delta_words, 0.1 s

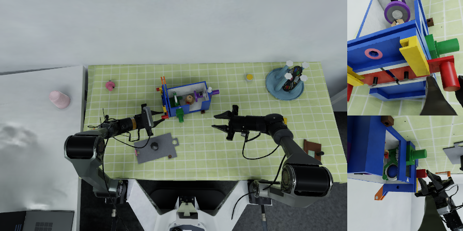R 127 851 266, -83 51 23, -24 3 -97, 33. L -111 922 318, 80 48 35, 19 36 -91, 26. Camera 999, -5 94 33, 100 6 0

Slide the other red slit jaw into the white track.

R right 0 tipaway 0 open 1 L left 11 up 8 near 9 cw 1 close 1
